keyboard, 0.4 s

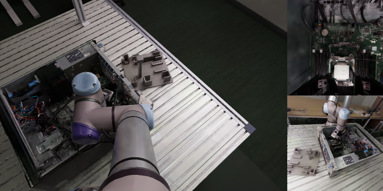R -162 785 308, 0 100 0, -62 0 79, 42. Camera 824, 1 87 49, 100 -1 0

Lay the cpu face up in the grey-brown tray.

> r18 x12
